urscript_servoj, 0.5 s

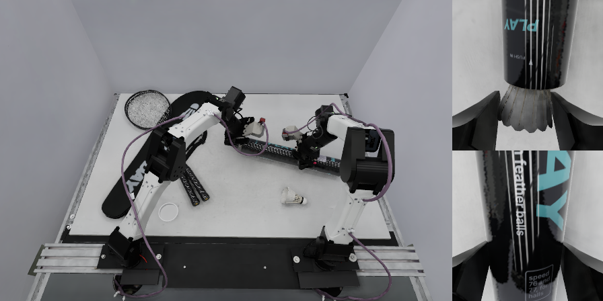R joints -7 112 75 -48 -26 -77, 366 -296 29, 11 42 -90, 97 -25 0, 68. L joints -35 145 134 -56 24 67, 447 -46 56, 7 -52 -85, -95 23 -22, 56. Camera -163 -7 854, 57 1 -82, 1 -100 -1
servoj([-0.1233, 1.9610, 1.3155, -0.8418, -0.4460, -1.3441]) # right
rq_move(54) # right
servoj([-0.6091, 2.5339, 2.3351, -0.9843, 0.4129, 1.1658]) # left
rq_move(88) # left

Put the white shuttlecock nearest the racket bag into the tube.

servoj([-0.1240, 1.9672, 1.3166, -0.8388, -0.4648, -1.3525]) # right
rq_move(137) # right
servoj([-0.6085, 2.5419, 2.3351, -0.9858, 0.3963, 1.1636]) # left
rq_move(21) # left
